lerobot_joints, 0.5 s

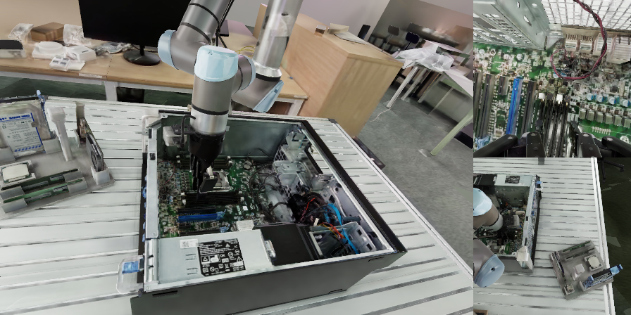R joints 51 -92 142 -149 -84 -135, 388 -109 49, 17 -1 -98, -98 -11 -17, 32. Camera 769 -226 506, -69 34 -63, 25 94 23
{"j1.pos": 50.8, "j2.pos": -92.0, "j3.pos": 142.4, "j4.pos": -149.2, "j5.pos": -84.4, "j6.pos": -135.2, "grip.pos": 37}

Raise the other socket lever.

{"j1.pos": 50.9, "j2.pos": -90.9, "j3.pos": 142.8, "j4.pos": -150.5, "j5.pos": -84.4, "j6.pos": -135.1, "grip.pos": 37}
